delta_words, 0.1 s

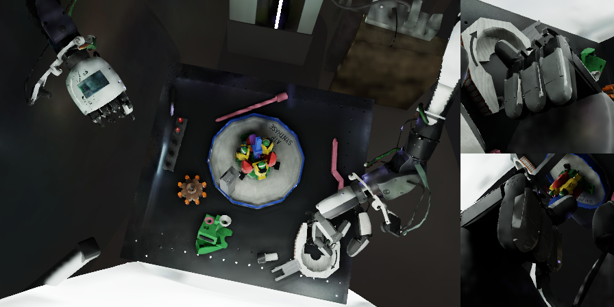R -216 978 363, 45 89 7, -47 17 87, 18, tips 20 94 72, 20 51 76, 16 74 8, 35 72 0, 52 73 -14. L 241 1124 73, 6 73 -69, -100 1 -7, 30, tips 33 -96 68, 30 -39 70, 20 -72 11, 36 -69 -3, 50 -67 -14. Camera 1182, 0 97 25, 100 0 0

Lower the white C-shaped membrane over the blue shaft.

R open 6t500500500i500500500r500500500 L left 1 down 3 away 2 tipaway 0 close 1t500499500i500501500
